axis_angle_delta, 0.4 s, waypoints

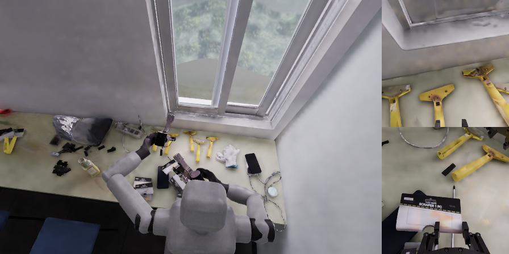R 380 165 82, 51 56 -65, 73 -68 0, 37. L 579 227 117, 54 -11 -83, -20 -98 0, 37. Camera -99 48 1328, 54 3 -84, 8 -100 1

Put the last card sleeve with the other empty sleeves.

right position: -10.0 3.1 -0.3; rotation: -0.02 0.00 1.00 25.7; gripper: 3.5
left position: -1.4 -4.3 -1.0; rotation: -0.05 -0.12 0.99 6.2; gripper: 4.2
